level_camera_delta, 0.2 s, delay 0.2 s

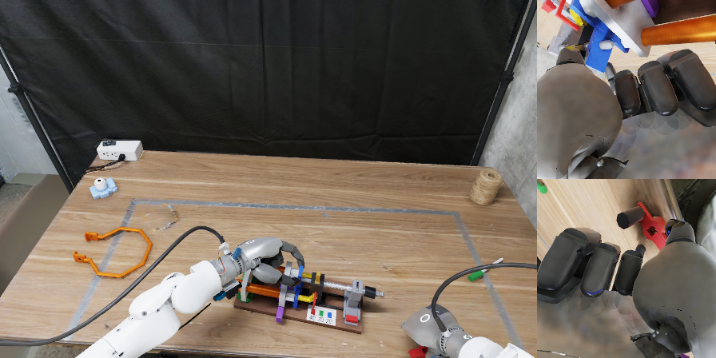R 349 805 355, 49 87 10, 20 0 -98, 40, tips -75 -138 231, -72 -188 232, -31 -138 134, -12 -143 127, 7 -146 125. L 80 731 495, 68 71 -15, 21 0 98, 28, tips -52 153 219, -53 192 221, -18 147 127, 0 152 117, 17 159 112. Camera 836, 1 66 75, 100 -1 0

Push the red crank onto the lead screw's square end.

R506513501500500500503t500500500i500500500 L500500500500500500488t500500500i500500500r500500500
